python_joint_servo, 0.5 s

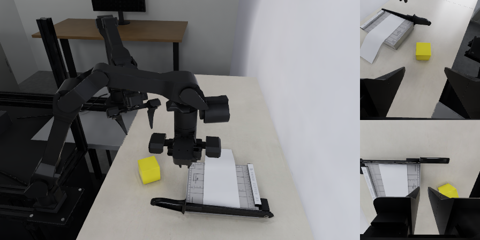R joints 13 118 106 -78 0 102, 385 -204 154, 0 0 -100, -100 -3 0, 18. L joints -58 87 54 -18 0 0, 204 -38 138, 32 -53 -78, -86 -51 0, 86. Camera 436 -695 645, -11 82 -57, 99 13 0
right.servo_j([0.231, 2.065, 1.845, -1.355, -0.004, 1.772])
right.gripper.move(0.018)
left.servo_j([-1.019, 1.519, 0.936, -0.317, 0.007, 0.007])
left.gripper.move(0.086)

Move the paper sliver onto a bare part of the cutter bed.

finish()
